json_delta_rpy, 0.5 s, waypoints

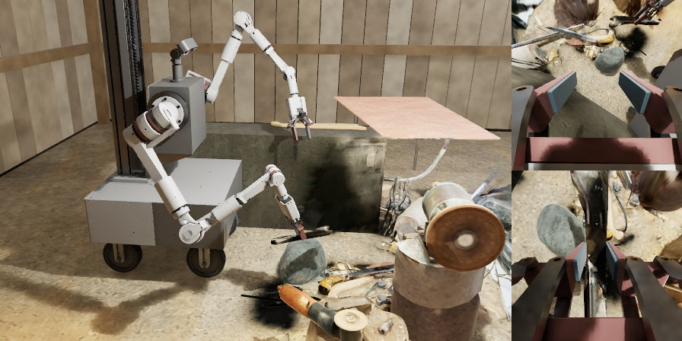R 531 -245 268, 36 21 -91, 49 -87 -1, 28. L 524 169 543, 22 -36 -91, -84 -54 1, 62. Camera 525 -1838 1114, -10 93 -34, 99 11 0

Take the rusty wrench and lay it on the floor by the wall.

{"right": {"position": {"x": -20.7, "y": 98.3, "z": 30.0}, "rotation": {"roll": 0.0, "pitch": -0.4, "yaw": 36.2}, "grip": 0.00}, "left": {"position": {"x": -19.0, "y": -102.7, "z": -80.0}, "rotation": {"roll": -0.2, "pitch": 0.3, "yaw": -21.5}}}
